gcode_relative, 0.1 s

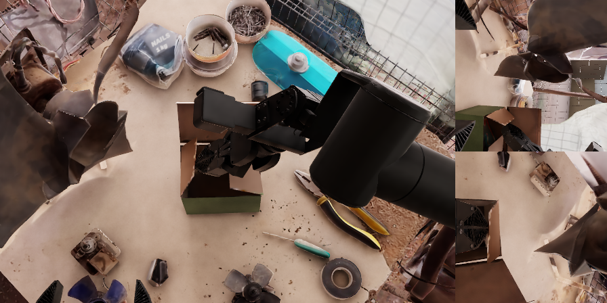R 424 50 134, 11 57 -81, 98 -19 0, 0. L 268 216 181, 95 -15 -25, -16 -99 1, 108. Camera 168 54 831, 36 -6 -93, -16 -99 0

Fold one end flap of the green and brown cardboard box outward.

T1 G91 G1 X0.6 Y3.6 Z-0.5
